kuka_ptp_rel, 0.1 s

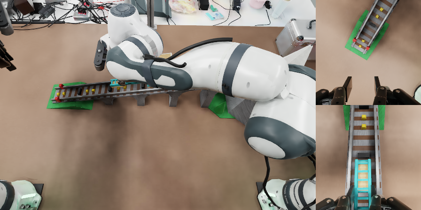R joints 56 49 -4 -62 8 118 -39, 460 127 166, 1 14 -99, 100 -2 1, 31. L joints 4 -25 -9 -136 -4 112 58, 420 489 323, 0 0 -100, -87 -50 0, 42. Camera -1 -5 847, 45 -3 -89, 0 -100 3

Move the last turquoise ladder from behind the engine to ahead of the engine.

R: PTP_REL {A1 0.92, A2 -4.85, A3 -0.11, A4 -6.56, A5 0.07, A6 8.64, A7 -0.07}
R: GRIP(0.4)
L: GRIP(42.6)
